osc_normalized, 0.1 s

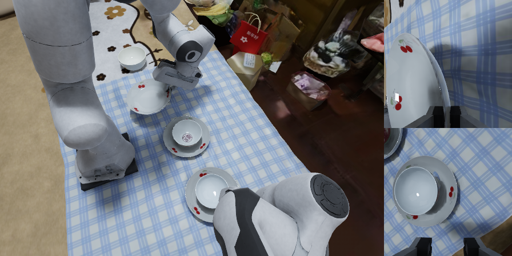R 329 25 167, -18 14 -97, 75 -63 -23, 31. L 281 585 90, -62 -4 -78, 78 -2 -62, 5. Camera 151 -3 774, 19 47 -86, 93 -37 0

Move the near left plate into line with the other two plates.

[0.000, 0.000, 0.000, 0.000, 0.000, 0.000, 0.22, -0.009, -0.002, -0.005, 0.000, 0.000, 0.000, 1.00]
